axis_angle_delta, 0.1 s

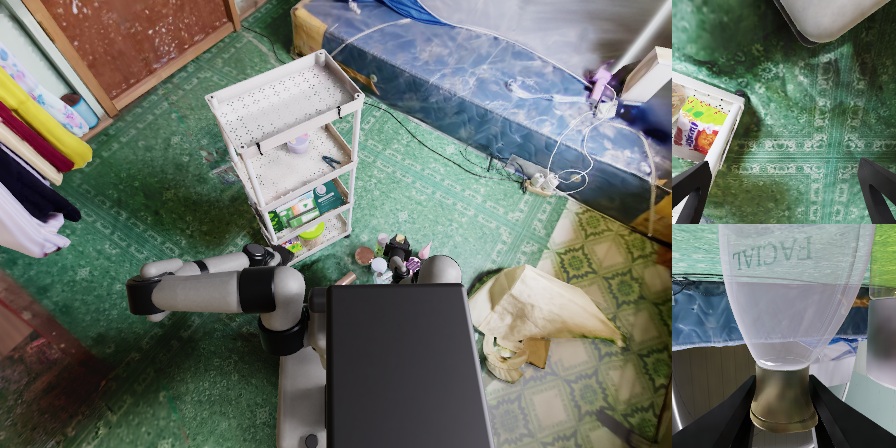R 455 -216 179, 90 -27 -33, 29 96 1, 31. L 245 241 358, 1 3 -100, -83 55 1, 89. Camera -161 43 1494, 46 0 -89, 0 -100 0

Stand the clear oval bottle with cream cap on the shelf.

right position: 1.0 -0.9 1.7; rotation: -0.48 -0.30 0.83 1.9; gripper: 0.0
left position: 0.0 0.0 0.0
